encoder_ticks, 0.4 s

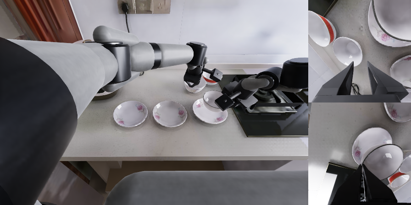R joints -58 80 -67 -122 -15 3 -57, 439 -230 89, 17 11 -98, 84 50 20, 3. L joints -71 -2 -73 -65 -9 32 -57, 596 -122 92, 30 -14 -95, -85 41 -33, 36. Torso joints 596. Base. Camera 64 62 499, 70 0 -71, 0 -100 0
1386,2957,1286,655,1876,2085,1399,3,1243,2028,1222,1307,1941,2411,1403,36,596,0,0,2048

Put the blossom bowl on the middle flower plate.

1388,2954,1282,651,1870,2086,1400,0,1243,2028,1223,1307,1941,2411,1403,38,596,0,0,2048
